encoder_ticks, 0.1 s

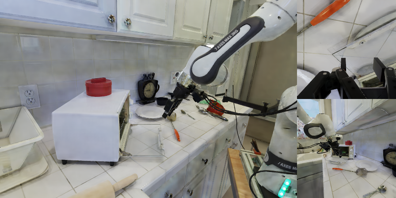R joints -15 -17 10 -159 27 166 -17, 467 -64 118, 41 3 -91, 20 97 12, 49. Camera 332 655 418, 29 -91 -29, -95 -32 4
1873,1855,2157,237,2359,3933,1851,49

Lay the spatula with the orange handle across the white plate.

1719,1809,2289,228,2250,3835,2171,44
